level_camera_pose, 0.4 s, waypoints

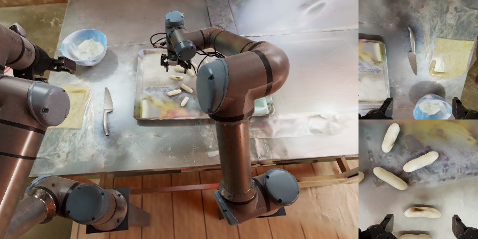R -28 863 738, 0 100 1, -99 0 16, 87. L -390 522 450, -6 89 45, -100 -3 -7, 87. Camera 927, -1 88 47, 100 1 0
R493716434500600501401500516087 L402630363494589545400497493087

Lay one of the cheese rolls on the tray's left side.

R493717435500600501401500516087
